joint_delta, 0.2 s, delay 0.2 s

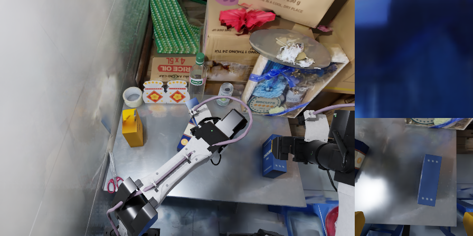R joints -12 76 98 -83 -5 -12, 272 -275 317, 50 -1 -86, 1 -100 2, 94. L joints -45 109 102 -59 -32 -67, 375 -21 202, 62 14 -77, 43 -89 18, 43. Camera 53 52 866, 47 3 -88, 5 -100 -1

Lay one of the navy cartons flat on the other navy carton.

L459406262758431352490
